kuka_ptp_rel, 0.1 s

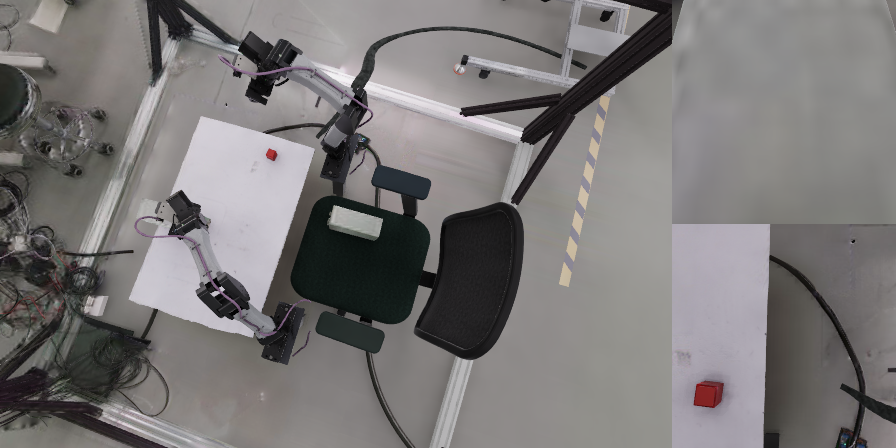R joints -12 74 92 -78 -6 -12, 280 -398 321, 50 1 -87, 3 -100 0, 90. L joints -40 122 101 -39 -25 -34, 447 76 143, 62 3 -78, 2 -100 -2, 77. Camera -154 119 1391, 5 -15 -99, -96 -29 -1

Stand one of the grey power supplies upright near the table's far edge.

L: PTP_REL {A1 -1.76, A2 -1.94, A3 -8.62, A4 9.06, A5 -3.13, A6 0.67}
L: GRIP(36.0)
